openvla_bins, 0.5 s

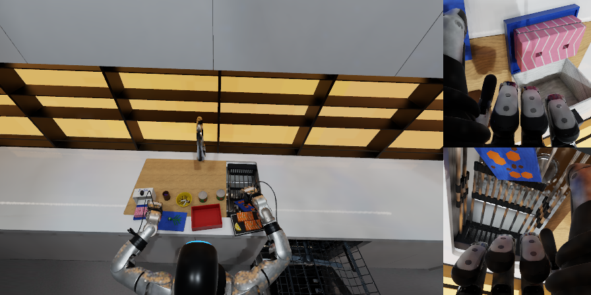R 122 277 924, -19 72 67, 16 69 -70, 53, tips -10 -63 143, -9 -130 145, 3 -82 91, 19 -84 92, 32 -91 84. L -337 346 905, -16 79 60, -25 -62 75, 56, tips -8 68 141, -7 138 142, 6 89 85, 19 95 84, 32 100 78. Camera 963, 3 -70 -71

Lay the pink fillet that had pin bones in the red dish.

128 128 128 128 128 128 172 128 128 128 128 128 128 128 128 128 128 128 128 128 128 128 91 117 137 132 125 161 194 128 127 128 128 129 128 128 128 128 128 128 128 128 128 128
